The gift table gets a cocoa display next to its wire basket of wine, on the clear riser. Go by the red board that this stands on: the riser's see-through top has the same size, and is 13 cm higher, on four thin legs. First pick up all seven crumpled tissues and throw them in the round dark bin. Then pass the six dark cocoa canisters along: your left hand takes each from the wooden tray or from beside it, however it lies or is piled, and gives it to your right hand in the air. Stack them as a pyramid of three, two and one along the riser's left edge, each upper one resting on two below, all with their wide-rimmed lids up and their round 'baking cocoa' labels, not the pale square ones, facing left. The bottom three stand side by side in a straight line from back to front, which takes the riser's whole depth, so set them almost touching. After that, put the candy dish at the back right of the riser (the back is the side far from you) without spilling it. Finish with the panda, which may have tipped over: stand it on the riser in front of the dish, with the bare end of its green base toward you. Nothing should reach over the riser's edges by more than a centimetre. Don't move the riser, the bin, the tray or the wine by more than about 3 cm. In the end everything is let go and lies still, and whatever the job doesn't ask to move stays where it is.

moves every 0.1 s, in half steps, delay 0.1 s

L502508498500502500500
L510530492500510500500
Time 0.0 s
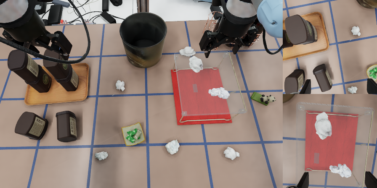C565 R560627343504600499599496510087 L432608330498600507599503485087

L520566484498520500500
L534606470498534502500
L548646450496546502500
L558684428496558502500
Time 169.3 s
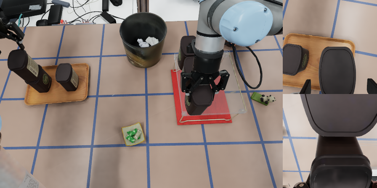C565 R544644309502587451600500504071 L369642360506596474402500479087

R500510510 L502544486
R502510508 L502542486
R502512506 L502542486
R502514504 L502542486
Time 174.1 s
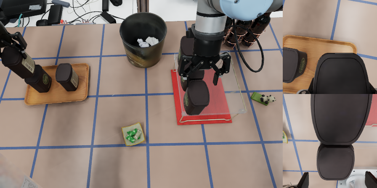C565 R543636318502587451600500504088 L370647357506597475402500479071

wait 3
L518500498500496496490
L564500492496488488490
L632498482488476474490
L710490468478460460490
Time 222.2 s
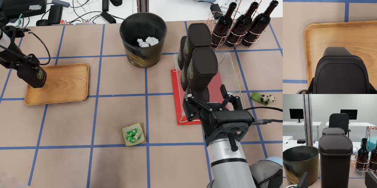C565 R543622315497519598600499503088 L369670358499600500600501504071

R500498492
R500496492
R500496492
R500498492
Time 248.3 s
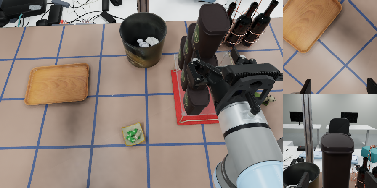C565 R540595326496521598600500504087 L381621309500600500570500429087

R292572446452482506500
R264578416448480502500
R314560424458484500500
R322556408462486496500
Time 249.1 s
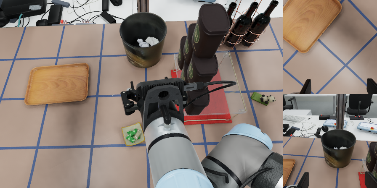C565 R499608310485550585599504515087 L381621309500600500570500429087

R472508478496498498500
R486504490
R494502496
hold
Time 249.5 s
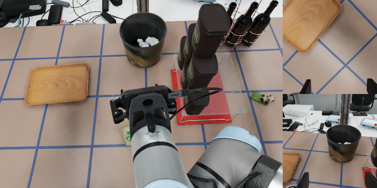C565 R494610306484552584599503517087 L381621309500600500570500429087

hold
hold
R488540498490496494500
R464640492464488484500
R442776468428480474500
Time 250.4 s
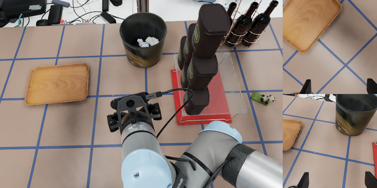C565 R487642303485576564597498525087 L381621309500600500570500429087

R496782396412492476500
R502720410430494482500
R514742380418498480500
R518702386428500484500
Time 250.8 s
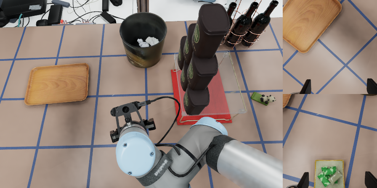C565 R486668294490591540596498529087 L381621309500600500570500429087

R518650410446502488500
R514596438464502492500
R510552464480502496500
R506526480490500498500
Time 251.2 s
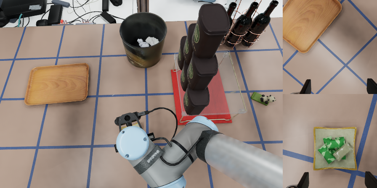C565 R487688283495598517596500529087 L381621309500600500570500429087

R504512490
R502506494
R502504496
R502504498
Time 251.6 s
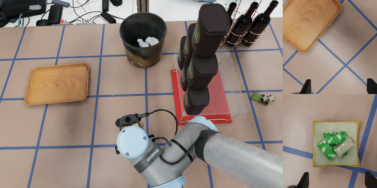C565 R488690281496599514596500529087 L381621309500600500570500429087

R502504498
R502502498
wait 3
R502514498
R502524498
R502536500
R500544500
R500536500
R498536504
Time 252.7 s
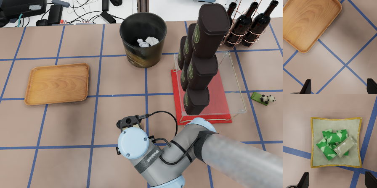C565 R488694281496599513596500529087 L381621309500600500570500429087

R496536510
R496534512
R494530522
R490524530
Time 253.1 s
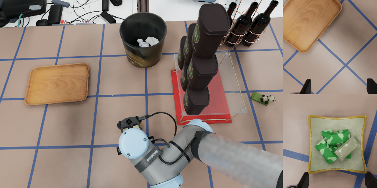C565 R488699282496599513596500529087 L381621309500600500570500429087

R490516528
R488512534
R488510536
R490508532
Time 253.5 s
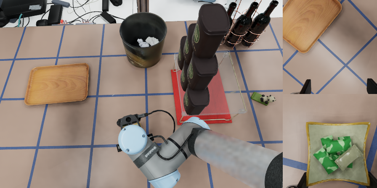C565 R487701285496599513596500529087 L381621309500600500570500429087

R490508534
R490508534
R490506532
R490506532
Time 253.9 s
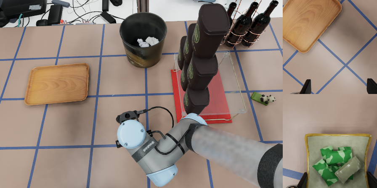C565 R486702289496599513596500529087 L381621309500600500570500429087

R490506530
R492506524
R492504520
R494504518
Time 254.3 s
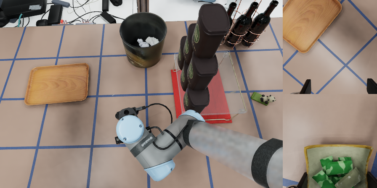C565 R485703292496599513596500529087 L381621309500600500570500429087

R496502512
R496502508
R498500506500500500460
R498500504500500500460
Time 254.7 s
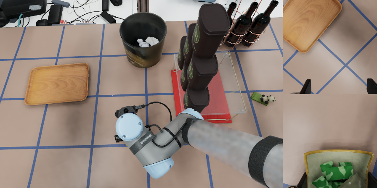C565 R484703294496599513596500529087 L381621309500600500570500429087

R498500502500500500460
hold
R500494500500500500460
R500494500500500500460
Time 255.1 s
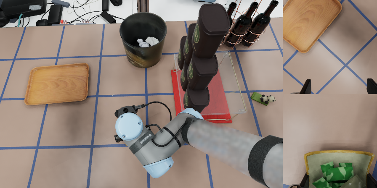C565 R484703294496599513596500529083 L381621309500600500570500429087

R500494500500500500460
R500494502
R498494502
R498496502
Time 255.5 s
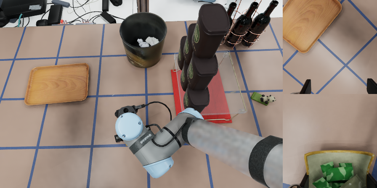C565 R484703294496599513596500529083 L381621309500600500570500429087

R498496502
R498488502
R498478502
R498468502
R498458502
R498454502
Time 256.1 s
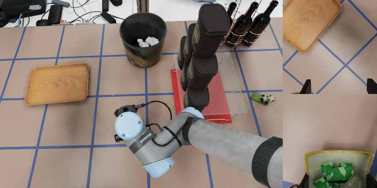C565 R484700294496599513596500529082 L381621309500600500570500429087

R498458502
R498470502
R498480502
R498488502
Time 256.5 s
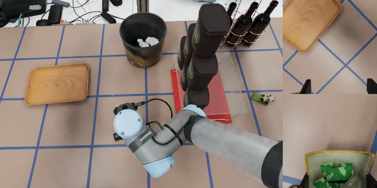C565 R484696294496599513596500529083 L381621309500600500570500429087

R498494502
R498496500
hold
hold
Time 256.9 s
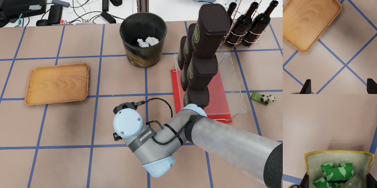C565 R484695294496599513596500529082 L381621309500600500570500429087

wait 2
R502480500500504500490
R510428496500516500490
R524356486500530500490
R544288472500544502490
R564246454500554502490
R556294458500544502490
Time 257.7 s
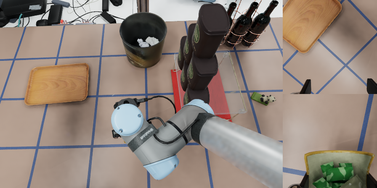C565 R487676292497599513599500516082 L381621309500600500570500429087

R564306448500542502490
R556350454500532500490
R542394466500522500490
R528434478500514500490
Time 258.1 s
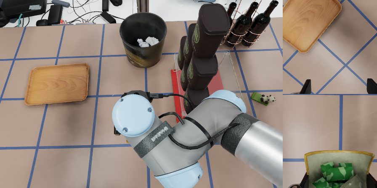C565 R493656287499599514600501501082 L381621309500600500570500429087

R516464488500508500490
R508484496
R504492498
hold
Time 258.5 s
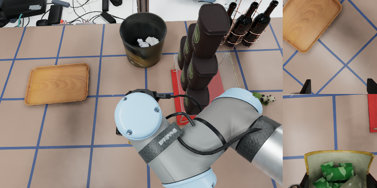C565 R496650284499599514600501496082 L381621309500600500570500429087

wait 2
R516488512500508500490
R562456538500532500490
R632412566500564500490
R712364584498600500490
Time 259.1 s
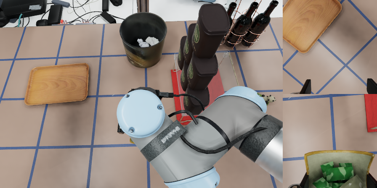C565 R499648286500599514600501491082 L381621309500600500570500429087

R688382568498588500490
R738354554498610500490
R680392530500584500490
R722366508500604500490
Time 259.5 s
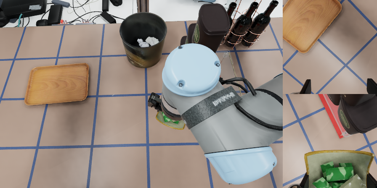C565 R522633295505599512589501454082 L381621309500600500570500429087

R746352476500620500490
R702378470500600500490
R704376442500606498490
R678390426500598498490
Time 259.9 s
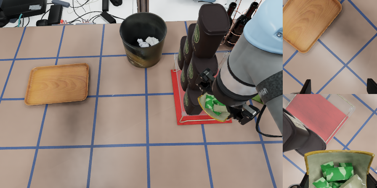C565 R552615294510599508556501417082 L381621309500600500570500429087

R644410428500582498490
R600436444502560498490
R558462464500536500490
R530480480500520500490
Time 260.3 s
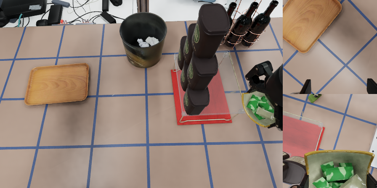C565 R568604286513599505527501404082 L381621309500600500570500429087

R514490492500510500490
R506496496
hold
hold
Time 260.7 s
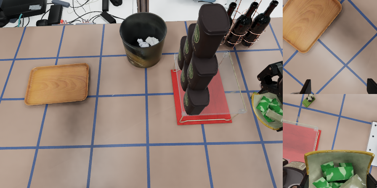C565 R570603285513599504523501403082 L381621309500600500570500429087

hold
R502504514
R504514548500502500490
R506530602500506500490
R510554662500510500490
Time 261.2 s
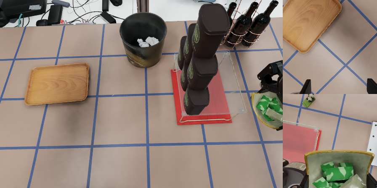C565 R570604288513599504523501403082 L381621309500600500570500429087

R514584718500514500490
R520620762500516500490
R518604714500514500490
R522634730500514500490
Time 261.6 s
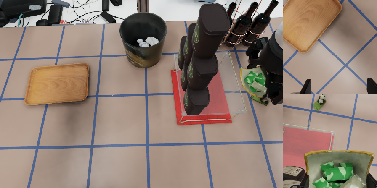C565 R572614314514599503517501401082 L381621309500600500570500429087

R526662736500516500490
R522636688500512500490
R526664696500514500490
R528682688500514500490
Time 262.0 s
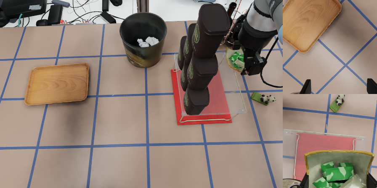C565 R574631339514599502511501401082 L381621309500600500570500429087

R522648646500512500490
R522658638500512500490
R520646618500510500490
R516624594500508500490
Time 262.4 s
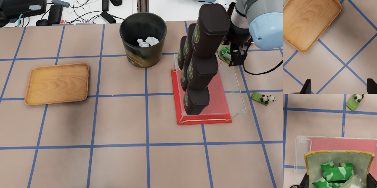C565 R577647356514599502507501400082 L381621309500600500570500429087

R512590566
R508556540
R504532522
R502516510
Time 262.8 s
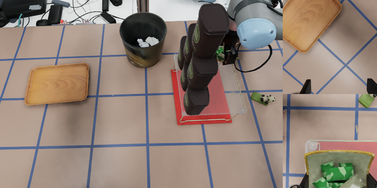C565 R578659365514599501504501400082 L381621309500600500570500429087

R502508504
hold
hold
R500494496
